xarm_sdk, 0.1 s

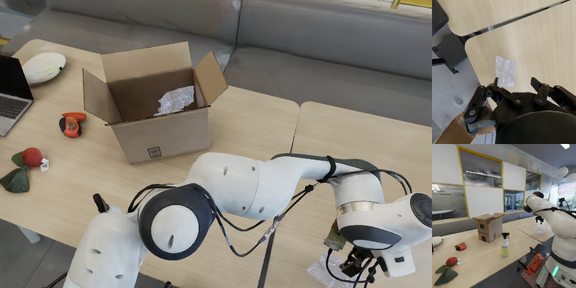R 339 -585 166, 0 6 -100, 87 -49 -3, 88. Camera 96 -232 1028, 56 5 -83, 10 -100 0
arm.set_servo_cartesian([338.7, -585.2, 165.7, -178.4, -3.3, 60.3])
arm.set_gripper_position(850)

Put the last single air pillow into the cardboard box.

arm.set_servo_cartesian([311.7, -602.6, 168.0, -179.9, -0.3, 59.2])
arm.set_gripper_position(848)
